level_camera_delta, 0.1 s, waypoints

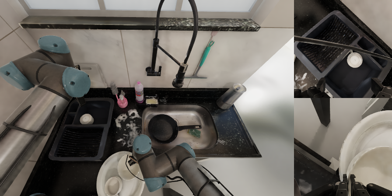R -46 778 73, -11 99 -9, -81 -14 -57, 7. L -366 502 329, -20 98 -7, -70 -9 71, 86. Camera 866, 1 82 57, 100 -1 0

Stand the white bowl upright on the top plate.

R497511496500500500493 L500500500500500500501
